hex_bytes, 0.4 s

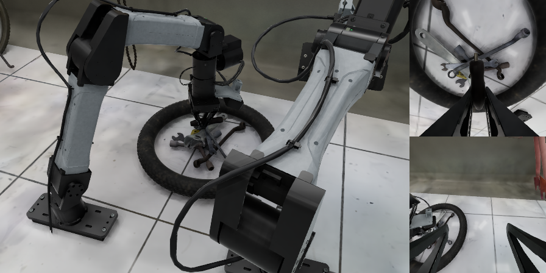R 255 319 564, 21 54 82, 97 0 -25, 98. L -7 538 675, -3 100 -1, 17 -1 -98, 23. Camera 641, 0 66 75, 100 0 0

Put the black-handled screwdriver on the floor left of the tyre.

8008008008008008000007E37E78027FD8047E2D04
